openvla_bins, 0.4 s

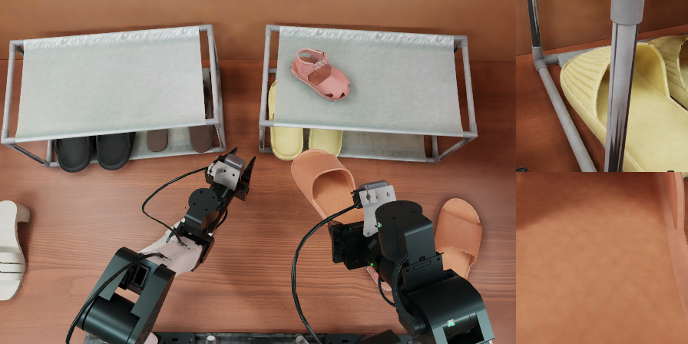R 167 90 665, -20 -29 94, 97 -16 16, 78. L -35 -37 881, 45 -80 40, 89 43 -14, 45. Camera 969, 0 -28 -96

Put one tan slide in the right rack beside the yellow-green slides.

157 128 152 132 137 143 165 142 108 138 130 130 130 124
